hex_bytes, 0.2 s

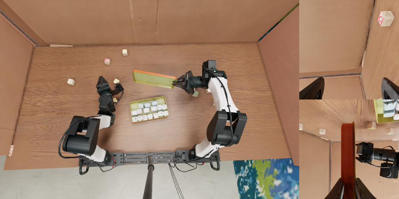R 137 744 323, -88 45 16, -18 0 -98, 14. L -267 794 354, -33 12 94, 2 99 -12, 59. Camera 932, 0 96 29, 100 0 0

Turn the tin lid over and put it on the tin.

80483C82882E7FE6E7FFF6A57F088B80971F7E2628
